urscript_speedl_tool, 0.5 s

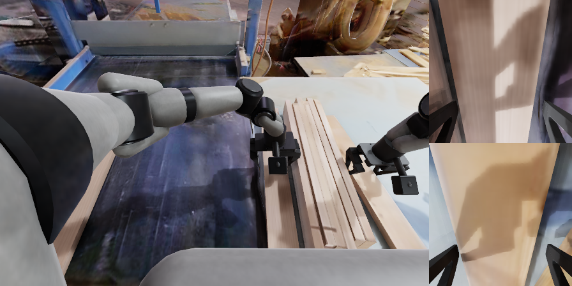R 418 482 362, -6 99 11, -100 -5 -5, 86. L 177 488 401, 17 99 -2, -98 17 11, 84. Base. Camera 505, 0 71 70, 100 0 0

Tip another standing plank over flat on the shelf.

speedl(in_tool([-0.001, -0.004, 0.015, 0.01, 0.00, 0.01]), a=5) # right
rq_move(129) # right
speedl(in_tool([0.001, -0.004, 0.012, 0.00, 0.00, 0.00]), a=5) # left
rq_move(134) # left
set_base([0.000, 0.000, 0.000])
